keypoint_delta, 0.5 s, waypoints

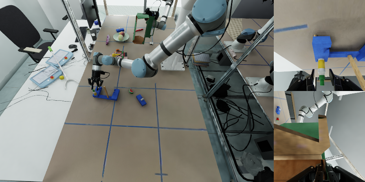R 81 596 1424, -57 -33 -76, 14 -94 30, 4. L -378 896 633, -14 71 -69, 98 0 -21, 48. Camera 996, 1 83 57, 100 -1 0

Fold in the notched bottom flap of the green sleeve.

R500500500501496501500504499 L565391546456540564549538544
